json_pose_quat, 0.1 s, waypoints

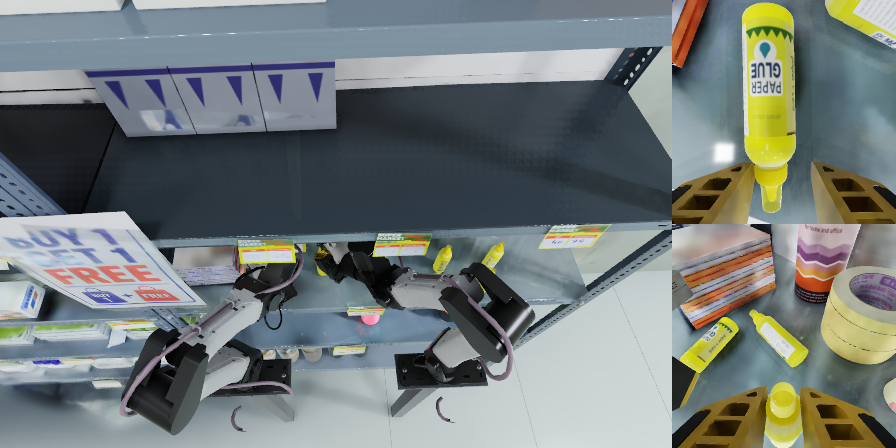R 274 42 105, 58 69 -44, 76 -65 0, 19. L 210 167 29, 45 6 -89, 39 -91 14, 35. Camera -183 16 984, 52 -1 -85, -4 -100 -1
{"right": {"position": [0.274, 0.042, 0.105], "rotation": [0.224, -0.771, -0.356, -0.478], "gripper": 0.019}, "left": {"position": [0.210, 0.167, 0.029], "rotation": [0.022, 0.949, 0.213, 0.230], "gripper": 0.035}}

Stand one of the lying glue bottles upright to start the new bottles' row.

{"right": {"position": [0.275, 0.041, 0.102], "rotation": [0.222, -0.772, -0.363, -0.473], "gripper": 0.006}, "left": {"position": [0.202, 0.172, 0.019], "rotation": [0.013, 0.954, 0.206, 0.218], "gripper": 0.034}}
